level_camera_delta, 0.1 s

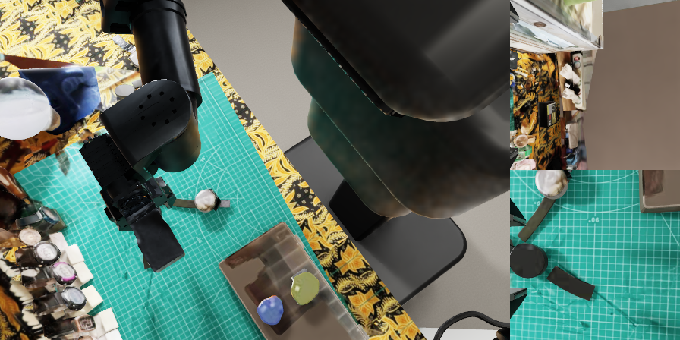R -182 755 179, -2 100 0, -84 -1 -54, 60. L 58 535 -144, -86 23 -45, -46 1 89, 107. Camera 830, 0 95 32, 100 0 0

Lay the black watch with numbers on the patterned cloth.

R493500505499505500501
